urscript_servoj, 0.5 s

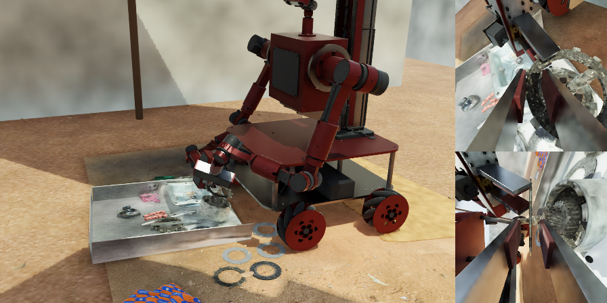R joints 116 -83 -105 -47 93 84 -34, 375 -62 139, -6 98 -20, 29 -18 -94, 22. L joints -108 -91 144 -88 -47 64 74, 403 -25 158, -10 -73 -68, -84 43 -34, 18. Camera 949 1676 952, -32 -88 -34, -94 34 0
servoj([2.0160, -1.4492, -1.8267, -0.8281, 1.6154, 1.4627, -0.5904]) # right
rq_move(193) # right
servoj([-1.8833, -1.5950, 2.5193, -1.5338, -0.8188, 1.1255, 1.2944]) # left
rq_move(205) # left

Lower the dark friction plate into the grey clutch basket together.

servoj([2.0145, -1.4020, -1.8092, -0.8519, 1.6367, 1.5058, -0.5774]) # right
rq_move(255) # left
